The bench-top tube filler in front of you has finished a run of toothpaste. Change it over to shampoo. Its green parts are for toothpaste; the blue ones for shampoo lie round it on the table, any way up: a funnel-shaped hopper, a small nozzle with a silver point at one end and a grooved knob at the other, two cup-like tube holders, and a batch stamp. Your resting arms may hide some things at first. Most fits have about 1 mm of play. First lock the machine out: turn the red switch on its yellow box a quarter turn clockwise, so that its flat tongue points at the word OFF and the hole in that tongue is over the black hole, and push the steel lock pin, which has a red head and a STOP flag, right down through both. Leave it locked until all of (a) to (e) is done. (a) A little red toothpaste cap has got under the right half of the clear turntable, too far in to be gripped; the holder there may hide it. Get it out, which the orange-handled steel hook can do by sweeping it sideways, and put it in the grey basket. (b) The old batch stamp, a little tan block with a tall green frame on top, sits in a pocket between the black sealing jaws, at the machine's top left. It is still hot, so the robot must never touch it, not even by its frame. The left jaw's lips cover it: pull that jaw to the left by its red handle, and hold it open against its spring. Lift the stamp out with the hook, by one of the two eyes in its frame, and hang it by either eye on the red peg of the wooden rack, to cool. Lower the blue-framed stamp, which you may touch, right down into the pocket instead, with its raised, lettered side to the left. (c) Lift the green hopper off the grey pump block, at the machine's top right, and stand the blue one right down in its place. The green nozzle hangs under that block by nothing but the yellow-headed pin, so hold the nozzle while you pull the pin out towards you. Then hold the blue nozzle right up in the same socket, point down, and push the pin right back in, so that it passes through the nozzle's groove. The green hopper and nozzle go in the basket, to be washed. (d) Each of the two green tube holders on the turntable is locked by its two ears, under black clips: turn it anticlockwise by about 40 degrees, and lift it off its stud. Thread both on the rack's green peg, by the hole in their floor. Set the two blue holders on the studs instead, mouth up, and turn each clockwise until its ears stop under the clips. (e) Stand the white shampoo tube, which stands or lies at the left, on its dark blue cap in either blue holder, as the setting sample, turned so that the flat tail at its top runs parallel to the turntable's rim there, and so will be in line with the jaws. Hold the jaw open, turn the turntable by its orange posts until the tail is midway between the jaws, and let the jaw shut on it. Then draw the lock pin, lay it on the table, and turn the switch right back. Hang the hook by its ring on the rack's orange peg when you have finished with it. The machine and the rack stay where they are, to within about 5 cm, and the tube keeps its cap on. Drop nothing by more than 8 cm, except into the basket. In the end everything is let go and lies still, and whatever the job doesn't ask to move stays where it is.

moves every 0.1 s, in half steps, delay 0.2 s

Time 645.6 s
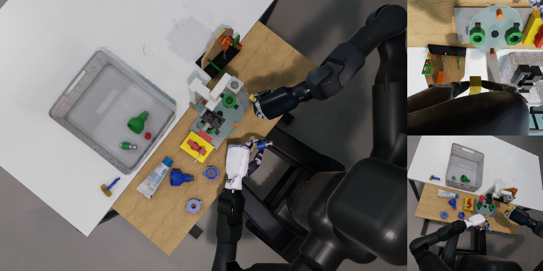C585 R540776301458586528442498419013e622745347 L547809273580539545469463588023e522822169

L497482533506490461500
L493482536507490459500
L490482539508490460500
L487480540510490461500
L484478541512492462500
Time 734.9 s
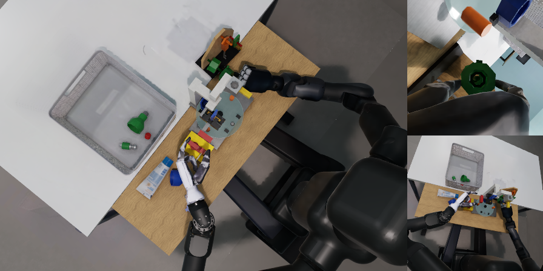C585 R524817330416545529446429455045e631818313 L499790269559492580419500559058e493788159

hold
R492500508
R488502512
R486502513
R489496506e485508489
R491496507e486510487
R489500506
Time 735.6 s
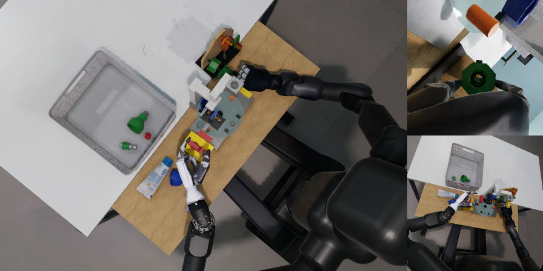C585 R522818333416546530445430454045e630818313 L499790269559492580419500559058e493788159

R486504507
R487500510
R491496505
R495496502
R497496501
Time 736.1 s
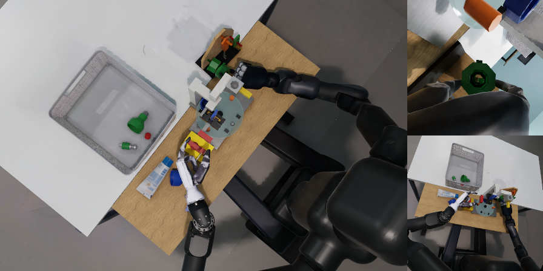C585 R521818334416546530445429455045e627819312 L499790269559492580419500559058e493788159

hold
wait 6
R500500500499500502519
R500500500500500500519
R500502500498502499515
R500502500498502499506
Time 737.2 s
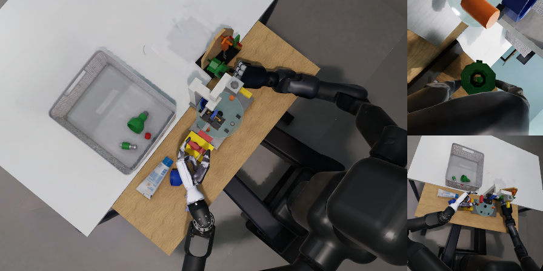C585 R520818334416545529446429455053e627819312 L499790269559492580419500559058e493788159

hold
hold
hold
R511496496 L492510473496506509500
R522490494 L484518445491512516500
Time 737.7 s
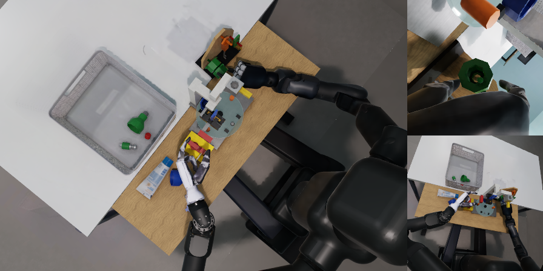C585 R520818334416546530445429455055e627819312 L499790269559492580419500559058e493786157

R529488493 L470524428487510520500
R533492495 L469530426487510520500
R531492494 L473530425487510520500e521476437
R530492496 L475534426486510522500e526484439
R520496498 L481522453493504512500
